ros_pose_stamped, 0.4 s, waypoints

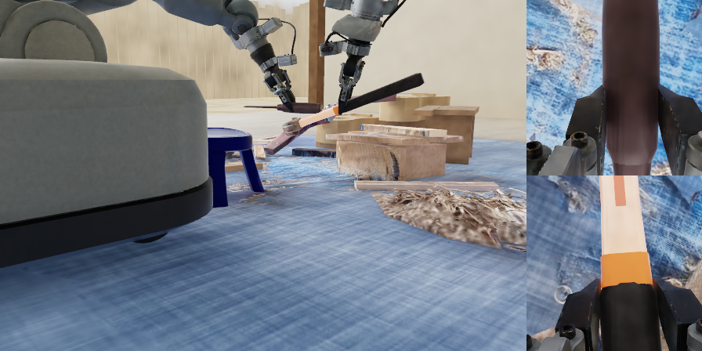R 479 -111 185, 4 29 -96, 87 46 17, 31. L 590 154 173, 28 -43 -86, -93 -35 -13, 26. Camera -425 -827 245, 66 72 -19, 74 -68 0
right_pose: {position: {x: 0.4792, y: -0.1115, z: 0.1850}, orientation: {x: -0.503, y: -0.852, z: -0.135, w: 0.059}}
right_gripper: {position: 0.0310}
left_pose: {position: {x: 0.5903, y: 0.1538, z: 0.1726}, orientation: {x: 0.785, y: -0.560, z: 0.247, w: 0.094}}
left_gripper: {position: 0.0259}

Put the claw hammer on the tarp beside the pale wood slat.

right_pose: {position: {x: 0.4707, y: -0.1007, z: 0.1460}, orientation: {x: -0.602, y: -0.775, z: -0.172, w: 0.090}}
right_gripper: {position: 0.0000}
left_pose: {position: {x: 0.6236, y: 0.1635, z: 0.1485}, orientation: {x: 0.863, y: -0.424, z: 0.265, w: 0.074}}
left_gripper: {position: 0.0000}
